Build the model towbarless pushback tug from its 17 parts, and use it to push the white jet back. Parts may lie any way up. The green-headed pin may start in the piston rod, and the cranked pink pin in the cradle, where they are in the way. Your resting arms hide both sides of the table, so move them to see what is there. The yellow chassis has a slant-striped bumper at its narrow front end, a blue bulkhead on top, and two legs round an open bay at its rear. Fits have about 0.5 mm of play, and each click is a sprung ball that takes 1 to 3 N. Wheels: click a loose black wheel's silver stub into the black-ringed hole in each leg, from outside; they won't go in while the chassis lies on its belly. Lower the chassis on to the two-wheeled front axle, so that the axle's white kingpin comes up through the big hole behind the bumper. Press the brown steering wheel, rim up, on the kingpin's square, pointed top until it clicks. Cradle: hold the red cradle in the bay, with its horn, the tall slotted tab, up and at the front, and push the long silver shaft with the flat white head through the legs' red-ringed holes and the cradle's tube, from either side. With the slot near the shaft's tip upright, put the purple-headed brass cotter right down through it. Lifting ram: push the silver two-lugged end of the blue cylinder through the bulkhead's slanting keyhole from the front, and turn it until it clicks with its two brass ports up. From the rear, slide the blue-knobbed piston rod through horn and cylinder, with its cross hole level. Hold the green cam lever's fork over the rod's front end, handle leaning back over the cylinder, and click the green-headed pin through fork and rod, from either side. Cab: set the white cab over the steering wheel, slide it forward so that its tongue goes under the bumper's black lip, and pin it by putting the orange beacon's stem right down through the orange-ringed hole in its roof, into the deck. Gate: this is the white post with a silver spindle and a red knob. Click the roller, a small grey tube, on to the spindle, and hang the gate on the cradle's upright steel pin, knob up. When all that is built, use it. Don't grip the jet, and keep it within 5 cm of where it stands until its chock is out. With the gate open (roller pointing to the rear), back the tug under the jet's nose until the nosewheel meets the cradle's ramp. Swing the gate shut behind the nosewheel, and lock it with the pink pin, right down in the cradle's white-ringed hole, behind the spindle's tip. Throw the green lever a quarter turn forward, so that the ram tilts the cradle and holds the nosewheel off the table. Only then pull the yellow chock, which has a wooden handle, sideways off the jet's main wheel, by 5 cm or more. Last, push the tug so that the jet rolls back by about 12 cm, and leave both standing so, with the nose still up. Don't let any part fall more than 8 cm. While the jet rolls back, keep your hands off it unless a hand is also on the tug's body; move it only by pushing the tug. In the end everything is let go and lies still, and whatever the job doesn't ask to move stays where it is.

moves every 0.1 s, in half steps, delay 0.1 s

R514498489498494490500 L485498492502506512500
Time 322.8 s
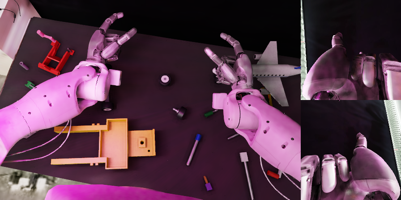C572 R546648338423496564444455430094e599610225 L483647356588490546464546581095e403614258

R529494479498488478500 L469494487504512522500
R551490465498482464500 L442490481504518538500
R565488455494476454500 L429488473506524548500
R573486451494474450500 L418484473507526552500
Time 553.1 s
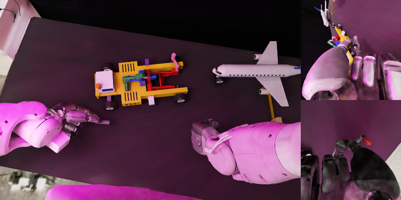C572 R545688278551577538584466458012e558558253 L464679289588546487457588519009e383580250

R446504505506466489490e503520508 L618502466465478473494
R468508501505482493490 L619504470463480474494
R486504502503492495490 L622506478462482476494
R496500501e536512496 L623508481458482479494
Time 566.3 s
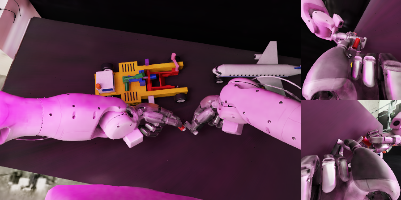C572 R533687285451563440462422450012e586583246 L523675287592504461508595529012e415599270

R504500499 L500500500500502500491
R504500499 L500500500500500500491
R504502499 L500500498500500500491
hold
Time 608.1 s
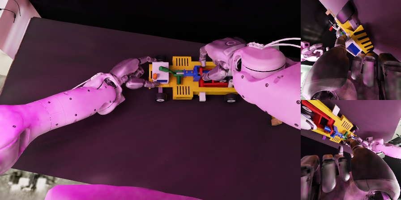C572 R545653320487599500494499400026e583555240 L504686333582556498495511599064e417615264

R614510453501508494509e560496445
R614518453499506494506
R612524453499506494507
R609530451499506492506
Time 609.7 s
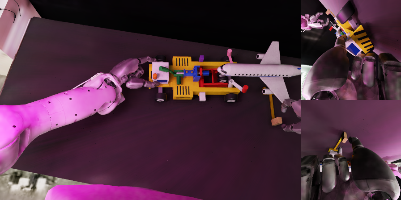C572 R610684292501600500481500402042e604571224 L504686333582556498495511599064e417615264

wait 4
R500512500
R498524500
R496534501502500500496
R496542501
R498534500500500500495
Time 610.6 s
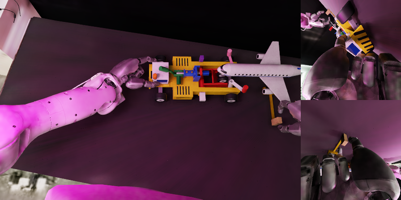C572 R610690293501600501481501402040e603574226 L504686333582556498495511599064e417615264

R498520500
R498508500500500500487
R498502500500500500488
R498500500500500500472
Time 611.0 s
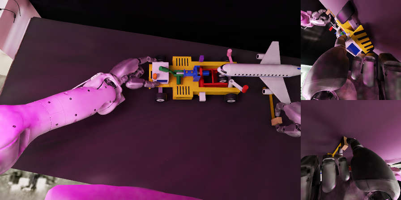C572 R609693293501600501481501402024e603577228 L504686333582556498495511599064e417615264

R498500500500500500477
R500500500500500500482
R500500500500500500482
R498500500500500500482
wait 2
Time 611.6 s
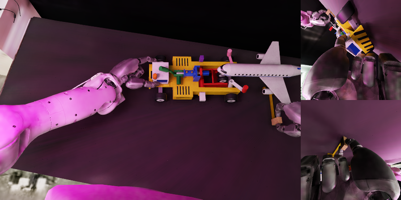C572 R609693293501600501480501402021e603577228 L504686333582556498495511599064e417615264

hold
hold
hold
hold
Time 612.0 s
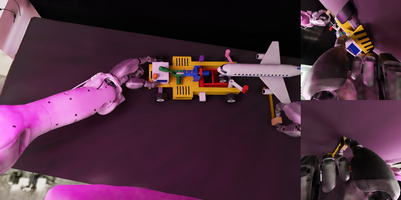C572 R609693293501600501481501402021e603577228 L504686333582556498495511599064e417615264

hold
hold
hold
hold
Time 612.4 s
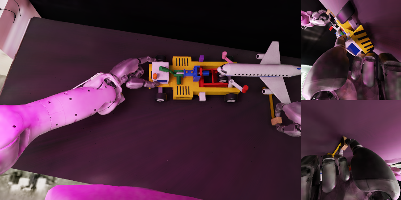C572 R609693293501600501481501402021e603577228 L504686333582556498495511599064e417615264

hold
R502500498
R501498496
R499498484
R500498474
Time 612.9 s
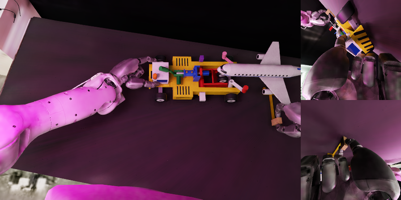C572 R609692291501600501481501402020e603576227 L504686333582556498495511599064e417615264

R500496465
R500496462
R500498462
R500500462
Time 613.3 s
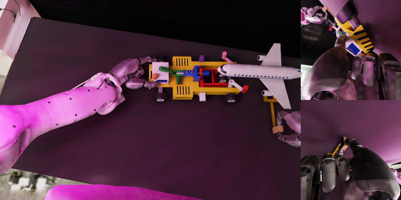C572 R608692283501600501481501402020e605574223 L504686333582556498495511599064e417615264

R500500462
R500498462
R501500467
R500502476
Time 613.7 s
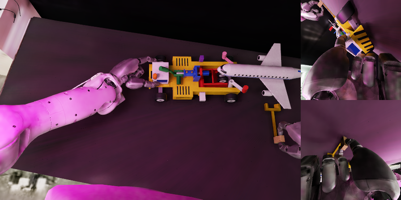C572 R608692275501600501481501402020e607572220 L504686333582556498495511599064e417615264

R502504486
R501502494
R501502496
hold
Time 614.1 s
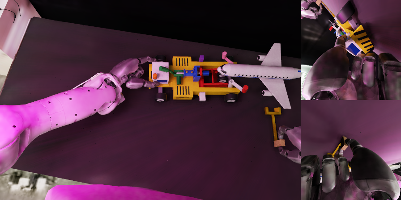C572 R608693273501600501481501402020e607571219 L504686333582556498495511599064e417615264

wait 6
R500500500498500500526
R500500500498500500526
R500500500500500500520
hold
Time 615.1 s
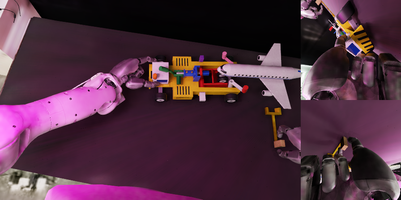C572 R608693273501600501481501402041e607571218 L504686333582556498495511599064e417615264

hold
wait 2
R500494500
R500486500
R500454500
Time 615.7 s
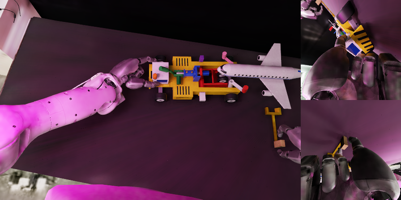C572 R608691273501600500481501402041e607568217 L504686333582556498495511599064e417616264

R500426500
R499414496 L506502501
R498412490 L514502502
R498414486 L528502499
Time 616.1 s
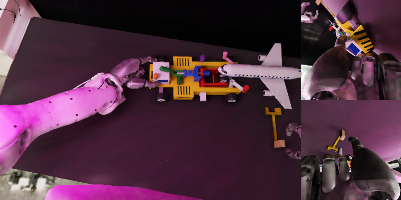C572 R608674271501600500481500402041e605556211 L506686333582557498496511599064e418616264

R497414482 L536502500
R498436488e460434501 L538502500
R499456494e459450521 L538502500
R501480496 L538500498
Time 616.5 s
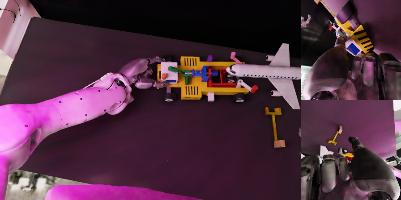C572 R607661268501600500480500402041e600544208 L514686333582557498495511599064e423617265

R502494500 L538500498
Re482492527 L536500498
Re477490534 L534500498
L534500498
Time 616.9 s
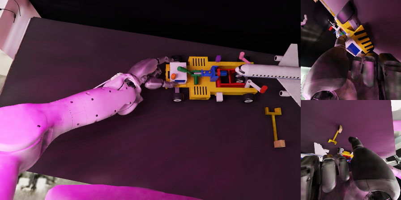C572 R607660268501600501481501402041e596541211 L521686333582557498495511599064e429618266

L534500498
L532500499
Re477494532 L532500499
Re475494535 L532500499
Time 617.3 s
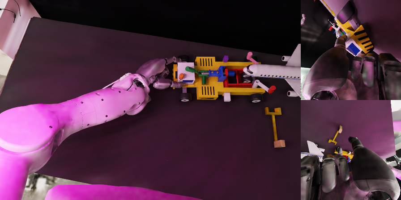C572 R607660268501600501480501402041e595541213 L528686333582557498495511599064e435619265

L530500499
L524502498
L516502497
L508500499
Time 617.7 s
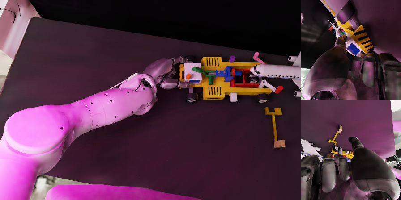C572 R607660268501600500481501402042e593540216 L533686333582557498495511599064e439620265

Re488498514
Re490498512
hold
hold
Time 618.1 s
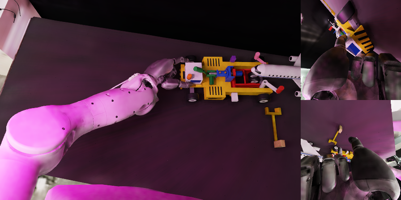C572 R607660268501600500481501402042e592540217 L533686333582557498495511599064e439620265

hold
L500502498500502500521
L500502498500502500521
L496502499500500500523
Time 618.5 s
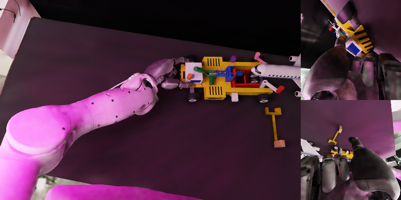C572 R607660268501600501481501402042e592540218 L533687332582557497496511599077e438619265

L490498502502500500508
L466480502
L447462501
L430454506
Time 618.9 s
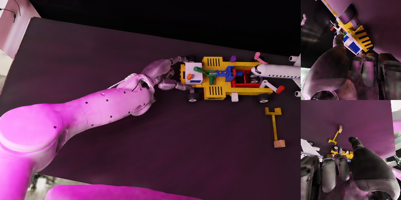C572 R607660268501600501481501402042e592540218 L527683332582557497496511599084e431616266

L425452502
L421450503
L419448501
L438460502
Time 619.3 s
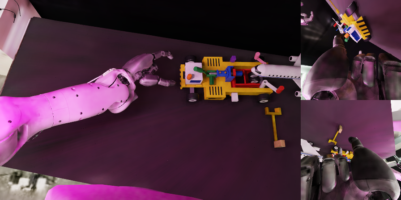C572 R607660268501600501481501402042e592540218 L512672331582557497496511599084e416609267

L458474503
L482486501
L494496501
hold
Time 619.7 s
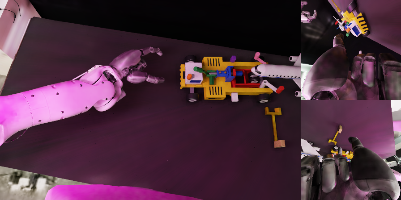C572 R607660268501600501481501402042e592540218 L507669331582557498496511599084e409605266

hold
hold
hold
hold
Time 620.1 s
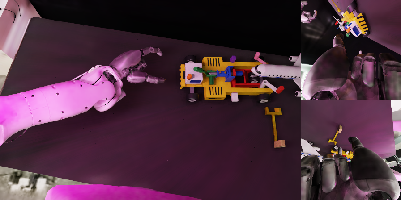C572 R607660268501600501481501402042e592540218 L507669331582557498496511599084e409605266

hold
hold
hold
hold
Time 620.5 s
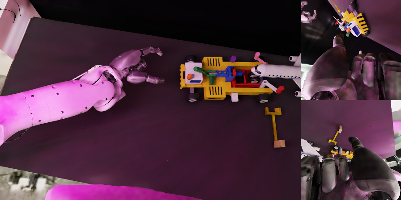C572 R607660268501600501481501402042e592540218 L507669331582557498496511599084e409605266

hold
hold
hold
hold
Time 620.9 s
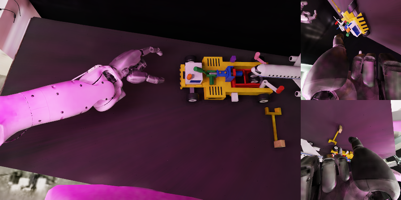C572 R607660268501600501481501402042e592540218 L507669331582557498496511599084e409605266

done
